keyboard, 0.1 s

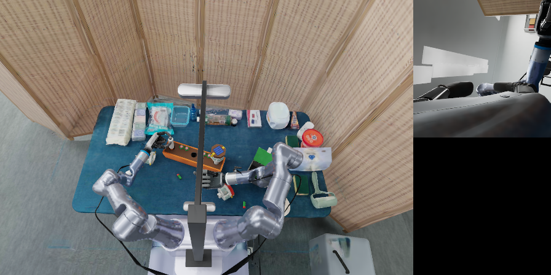R -20 1102 475, -81 -48 33, -45 88 18, 28, tips -11 100 117, -23 130 134, -28 82 85, -45 82 78, -63 85 73. L -167 1175 692, 100 -2 9, -9 -3 100, 26, tips -5 93 118, 14 121 147, 16 84 79, 34 89 74, 51 88 66. Camera 1331, 2 85 52, 100 -3 0

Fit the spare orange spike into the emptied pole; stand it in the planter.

R> z4 L> d1 f4 s1 i2 x26
